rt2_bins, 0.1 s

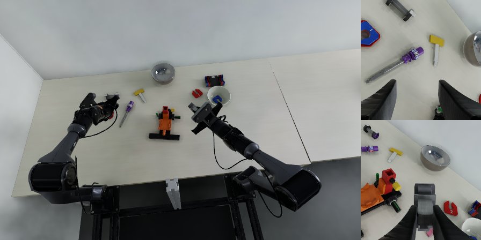R 294 -137 229, 79 44 -43, 59 -74 32, 16. L 373 249 185, 63 -14 -77, 46 -72 51, 46. Camera -156 -33 998, 47 -3 -88, -9 -100 -1

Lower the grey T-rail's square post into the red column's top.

0 125 137 132 126 119 138 255 122 118 129 116 136 128 135
